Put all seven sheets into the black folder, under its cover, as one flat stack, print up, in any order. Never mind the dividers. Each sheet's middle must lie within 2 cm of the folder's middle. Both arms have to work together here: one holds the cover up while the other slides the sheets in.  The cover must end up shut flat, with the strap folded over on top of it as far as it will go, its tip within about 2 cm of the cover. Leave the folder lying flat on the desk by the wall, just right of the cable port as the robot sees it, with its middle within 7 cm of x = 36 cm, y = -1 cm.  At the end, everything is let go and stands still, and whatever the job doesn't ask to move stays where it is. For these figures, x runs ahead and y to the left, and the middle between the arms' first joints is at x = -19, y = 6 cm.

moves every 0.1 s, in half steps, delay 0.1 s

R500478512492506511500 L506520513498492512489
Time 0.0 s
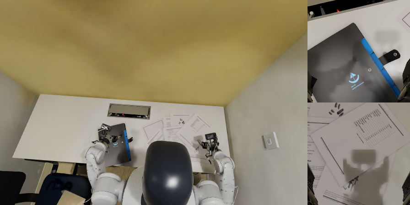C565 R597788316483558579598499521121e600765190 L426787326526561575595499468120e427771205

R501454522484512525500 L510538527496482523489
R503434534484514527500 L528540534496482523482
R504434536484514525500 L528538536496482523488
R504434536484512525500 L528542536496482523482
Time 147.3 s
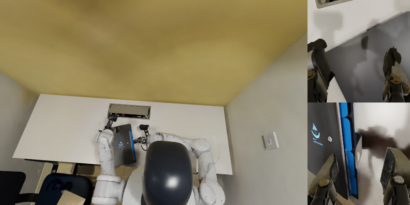C565 R467829318437576514577561515059e576749288 L419806342500580560596518477070e432778230

R493508497e495512493
R495504497498500500461 Le486498498
R498502498500500500461 Le488498498
R498500498500500500473
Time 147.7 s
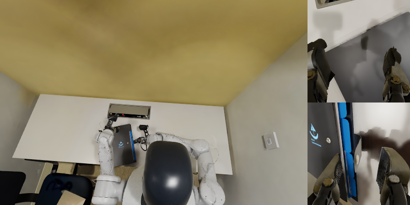C565 R466831318437576513578561516028e575751287 L419806343500580560596518477070e430778230

R498500498498500500492
hold
hold
hold
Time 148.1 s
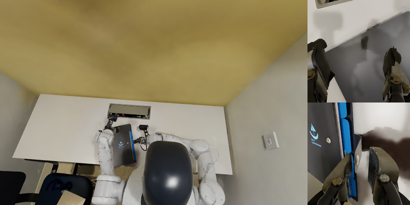C565 R466831318437576513577561516021e574751287 L419806342500580560596518477070e430778230

hold
R500500500500500500479
R500500500500500500479
R500500500500500500491
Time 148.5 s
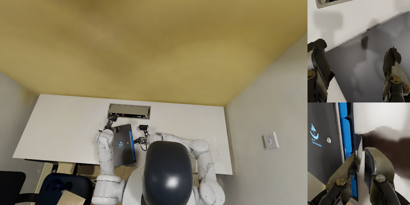C565 R466831318437576513577561515002e574751287 L419806342500580560596518477070e430778230

hold
hold
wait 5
R518498499
R536494496
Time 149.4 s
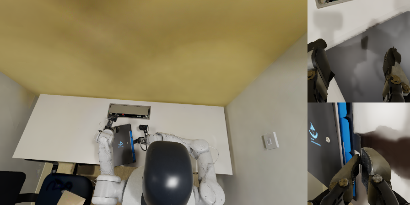C565 R467830317437576513577562515002e577750286 L419806342500580560596518477070e430778230

R558494497500502500499
R570496497502504502499
R562500498
R562500496500502500499
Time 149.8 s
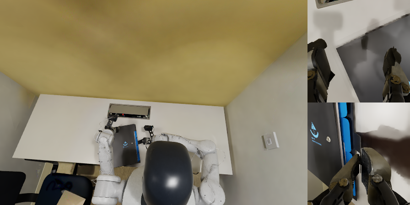C565 R478830316437576514577562514002e586749285 L419806342500580560596518477070e430778230

R566496496500502500499 Le486496498
R562498498 Le483496497
R562498498500504500499
R566496496
